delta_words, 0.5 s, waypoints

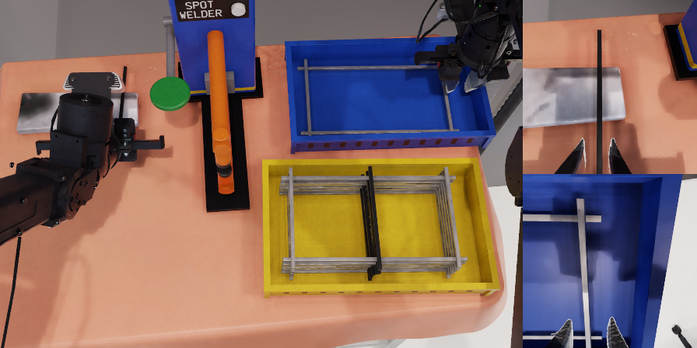R 304 811 515, 0 100 -2, 100 0 3, 22. L -212 812 440, 1 71 70, 100 -1 0, 16. Camera 868, 0 91 41, 100 -1 0

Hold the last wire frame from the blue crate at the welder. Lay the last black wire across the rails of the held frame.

R left 6 down 39 away 6 tipaway 1 cw 1 L down 40 away 14 tipaway 0 close 1
